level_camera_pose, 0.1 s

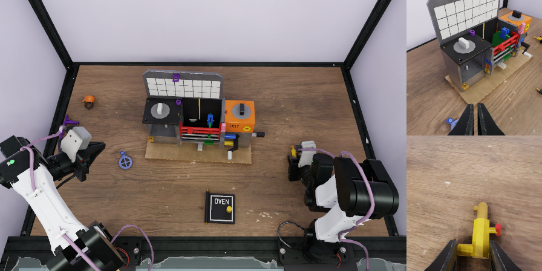R 323 965 487, -10 55 83, 99 -1 13, 26. L -263 712 391, 65 37 66, 72 0 -70, 3. Camera 979, 1 86 51, 100 -1 0
R581741372490555583599499513026 L434678348565537566572500430003

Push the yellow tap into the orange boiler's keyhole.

R581739372490554584599499513000 L434678348565538566572500430002
